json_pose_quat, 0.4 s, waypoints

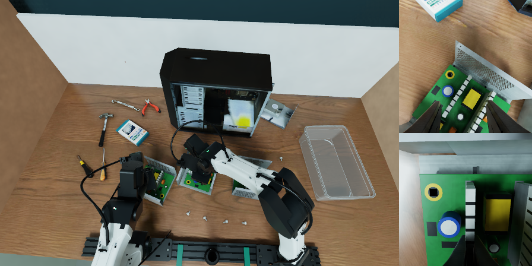R 275 67 59, 5 20 -98, 96 -27 -1, 6. L 242 268 153, 68 14 -72, 27 -96 7, 36. Camera 6 48 870, 50 3 -87, 6 -100 0
{"right": {"position": [0.275, 0.067, 0.059], "rotation": [0.066, -0.794, -0.599, -0.081], "gripper": 0.006}, "left": {"position": [0.242, 0.268, 0.153], "rotation": [0.017, -0.917, -0.140, -0.373], "gripper": 0.036}}

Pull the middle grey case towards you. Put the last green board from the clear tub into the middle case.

{"right": {"position": [0.273, 0.069, 0.057], "rotation": [0.071, -0.793, -0.600, -0.078], "gripper": 0.000}}
